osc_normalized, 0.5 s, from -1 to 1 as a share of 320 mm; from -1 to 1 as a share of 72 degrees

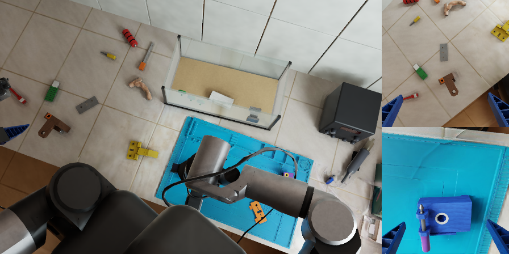R 232 73 69, -3 6 -100, -43 90 7, 97. L 52 491 340, 48 1 -88, -32 -93 -19, 102. Camera 127 12 1055, 21 17 -96, 64 -77 0

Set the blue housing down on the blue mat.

[0.001, 0.005, -0.092, 0.002, -0.001, 0.001, -0.88, 0.000, 0.000, 0.000, 0.000, 0.000, 0.000, -1.00]
